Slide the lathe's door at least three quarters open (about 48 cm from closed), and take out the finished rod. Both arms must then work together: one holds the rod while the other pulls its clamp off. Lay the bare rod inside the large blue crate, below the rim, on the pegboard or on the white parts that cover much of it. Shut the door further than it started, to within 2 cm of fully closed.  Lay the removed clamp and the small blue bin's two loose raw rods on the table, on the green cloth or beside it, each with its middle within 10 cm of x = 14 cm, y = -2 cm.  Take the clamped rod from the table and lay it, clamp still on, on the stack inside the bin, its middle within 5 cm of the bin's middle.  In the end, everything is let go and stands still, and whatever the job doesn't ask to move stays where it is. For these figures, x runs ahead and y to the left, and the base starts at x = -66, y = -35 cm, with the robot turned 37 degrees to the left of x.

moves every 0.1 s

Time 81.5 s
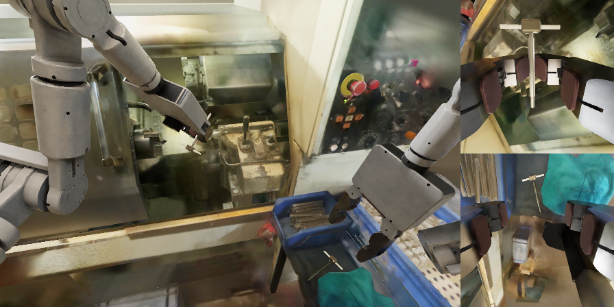C537 R584639339490599505530508405101e634598312 L475593397520579558416484551018e417578324 E500537

L501499498
L502499499500499499500
L502499499
L501499498e494498502
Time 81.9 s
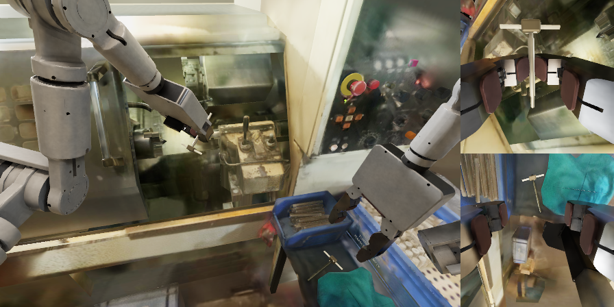C537 R584639339490599505530508405101e634598312 L476593397521579558415485550018e417578324 E500537

L501499498500500499500e494498502
L499499499
L501499498500499499500
L501498499
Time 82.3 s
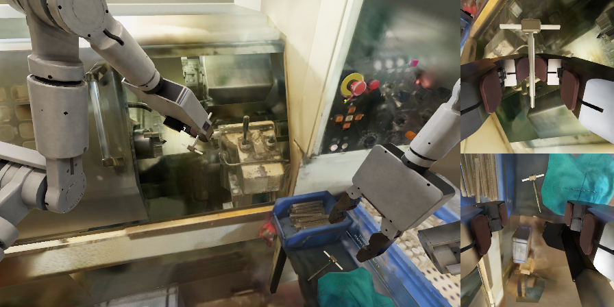C537 R584639339490599505530508405101e634598312 L476592396521578558415486550018e416577324 E500537

L501499499500500499500
hold
hold
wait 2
L501500500499499499500e500500500
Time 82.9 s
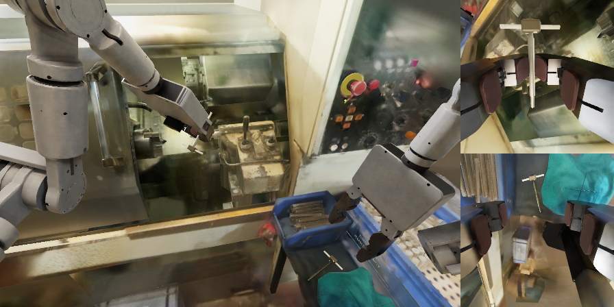C537 R584639339490599505530508405101e634598312 L476592396522578558414487550018e416578324 E500537

L503503500499498498500e500502500
L506507501499498497500e499506499
L510512501498497495500e499510498
L513515501497496493500e499512497
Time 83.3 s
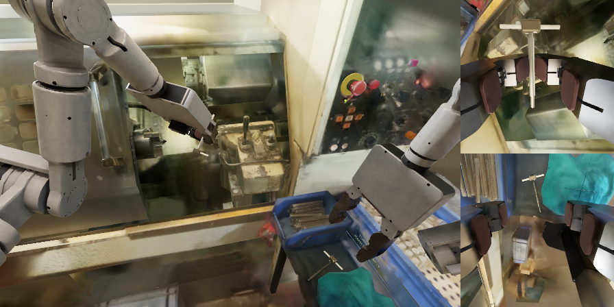C537 R584639339490599505530508405101e634598312 L480595396525578557411494546018e416581324 E500537

L516518501497495492500e499515497
L520522500496494491500e499517496
L523525498494494489500e499519495
L524527497493493488500e499522494
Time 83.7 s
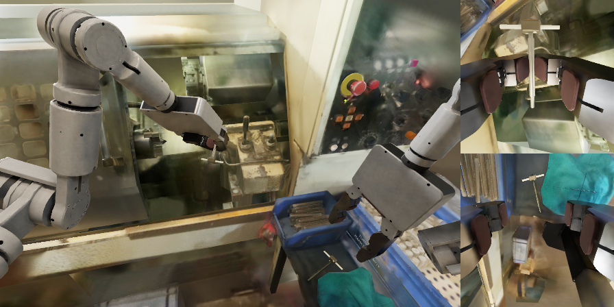C537 R584639339490599505530508405101e634598312 L488602396531577555408509539018e416587322 E500537

L527530495493492487500e499523492
L530531493491491486500e498525491
L531533490490490485500e498525490
L533534487489490484500e497528488
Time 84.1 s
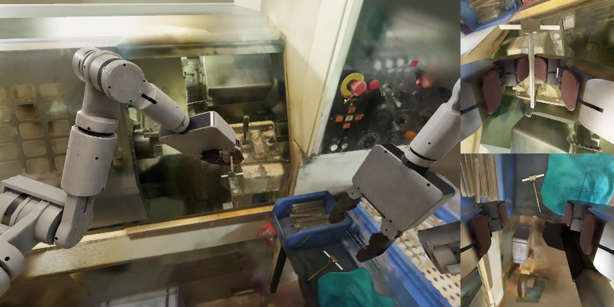C537 R584639339490599505530508405101e634598312 L503617393542576549409537519018e415599318 E500537

L535534484487490483500e498528487
L536534481486489483500e498528485
L536534478484489483500e498528484
L537533474483489483500e498528482
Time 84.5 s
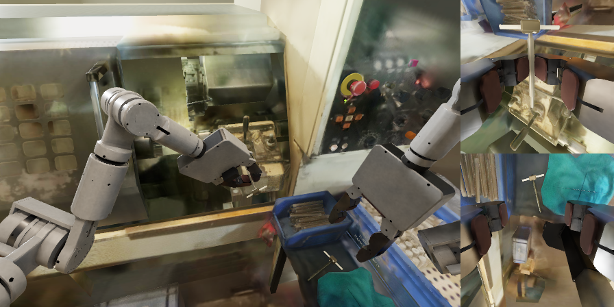C537 R584639339490599505530508405101e634598312 L520631384555573541422562493018e414611311 E500537

L537531472482488482500e497528481
L536529470481488482500e497528480
L535527468479488483500e498526479
L534525467478488484500e498524479
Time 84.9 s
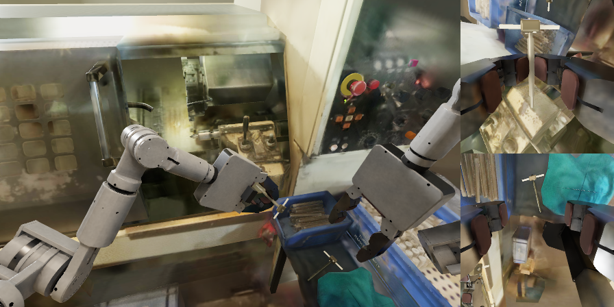C537 R584639339490599505530508405101e634598312 L536642371567567531446573458018e413623302 E500537

L532522466478488484500e497524478
L531519465478488484500e497523476
L529517466478489485500e498521476
L526515467477489486500e498519477
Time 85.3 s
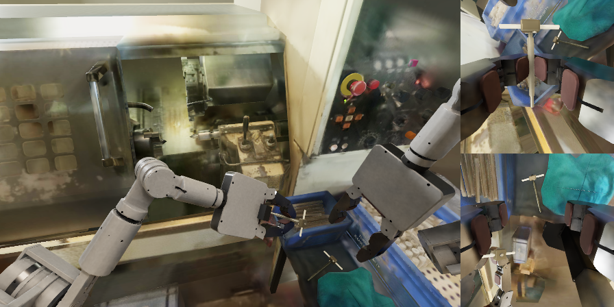C537 R584639339490599505530508405101e634598312 L550649357578559523474563427018e411632293 E500537

L524512469477489487500e499517478
L522510470478490489500e499515479
L520508471479491489500e499514480
L518505474480492490500e498513480
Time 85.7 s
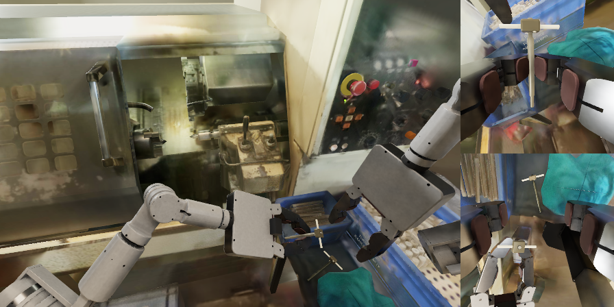C537 R584639339490599505530508405101e634598312 L559652345584551517496537407018e411639284 E500537

L514505477481493491500e499511482
L512504480484493492500e498510483
L511503483486494494500e498508485
L509502485487496495500e499506488
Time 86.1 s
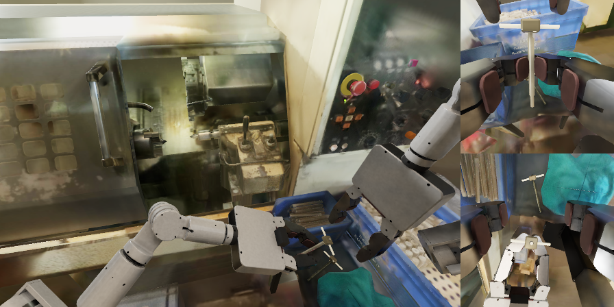C537 R584639339490599505530508405101e634598312 L564653337588545514508516402018e410642277 E500537

L506501489490496495500e499505490
L504501492493497497500e498504492
L502501495496499499500e500501497
L502500498e500500499
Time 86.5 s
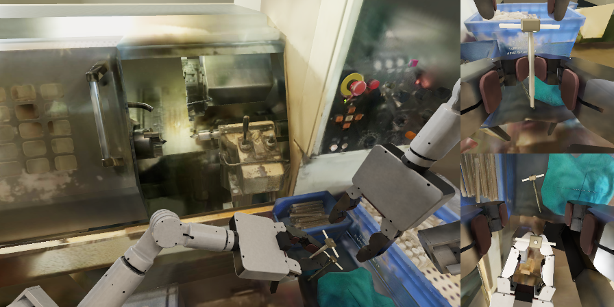C537 R584639339490599505530508405101e634598312 L566653334590543513513504401018e410644274 E500537

hold
hold
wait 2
R500500500499505501500 L501502501
R501501500497510502500 L503505501
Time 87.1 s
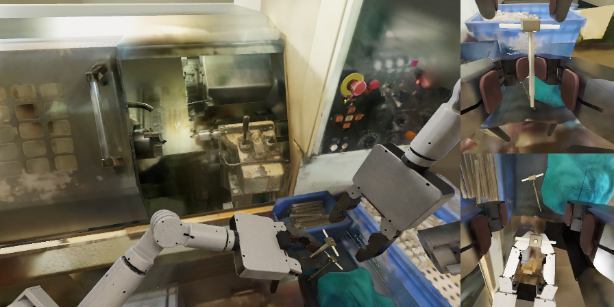C537 R584639339489599504525507403101e634598312 L567654334590542513513504401018e410644274 E500537

R502501500496513502494 L505506501
R502501500495515502494 L505506500
R502501500494516503500 L504505500
R502501500494516503500 L504505500
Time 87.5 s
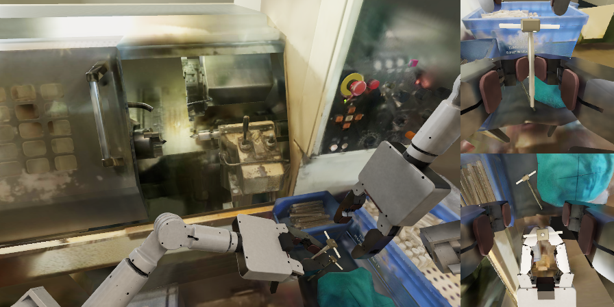C537 R584639339486599500501500400095e635599312 L568656335590542513513504401018e411644274 E500537

R503502499495516502492e499505498 L505506501
R502502499495517502492e500505498 L505507501
R501501499494516503500 L506509501
R502501500494516503500 L507509501
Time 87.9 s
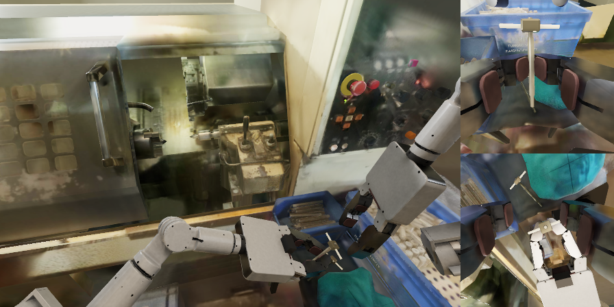C537 R585640339482598496479492402087e636600311 L570659335590542513513504401018e412644273 E500537

R503502500495517503492 L507510501
R502502500495516503492 L507510501
R502501499494516503500 L507510501
R502501499494516502500 L507509501e499499503
